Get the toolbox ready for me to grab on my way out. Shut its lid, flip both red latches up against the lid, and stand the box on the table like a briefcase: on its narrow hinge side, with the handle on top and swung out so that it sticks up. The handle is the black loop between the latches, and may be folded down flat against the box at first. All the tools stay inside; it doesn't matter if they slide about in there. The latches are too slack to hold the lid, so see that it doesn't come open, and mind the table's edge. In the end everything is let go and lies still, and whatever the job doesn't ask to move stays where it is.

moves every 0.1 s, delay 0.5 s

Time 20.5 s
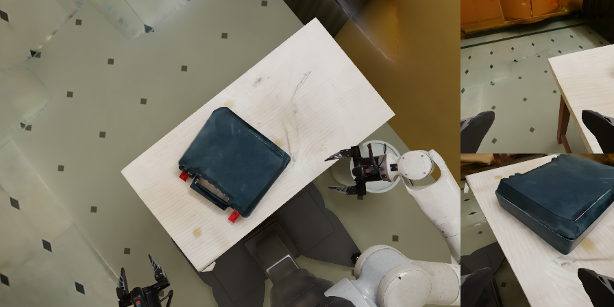C586 R574784255423562488485501599082e652724192 L427775188463558572591506542082e515765103

hold
hold
hold
L500499503500501502500e498500500
L498497512499505506500e492501500
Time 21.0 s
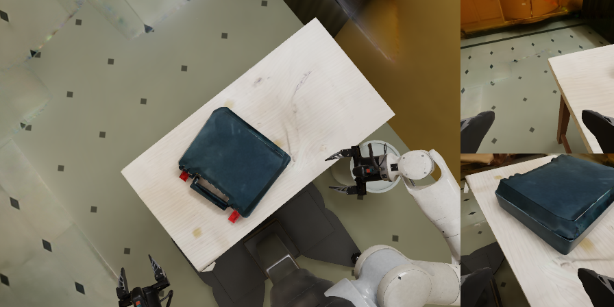C586 R574783255422562488485501599082e652724192 L427775188463558572591506542082e514765103

L498494524497509512500e483501500
L499490536497514518500e476501501
L503487546496519522500e470501501
L508486553495522526500e464499502
L517485557495525530500e462496501
L529489558495529533500e460493501
